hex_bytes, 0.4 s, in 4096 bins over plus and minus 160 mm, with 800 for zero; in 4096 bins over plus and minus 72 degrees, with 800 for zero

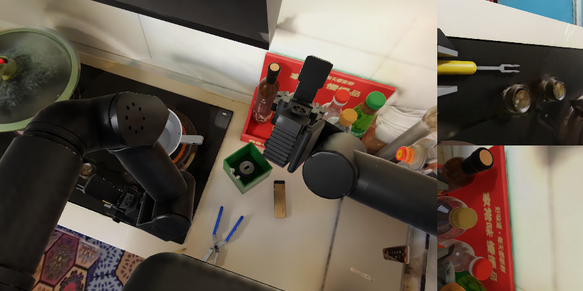R 184 627 360, 33 66 67, 90 -1 -43, 65. L -287 867 192, -61 74 27, 40 -1 92, 36. Camera 886, 0 93 38, 100 0 0

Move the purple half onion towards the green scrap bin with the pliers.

5F47CD7A083375A58F62C85F7F577680D8037F6FEA
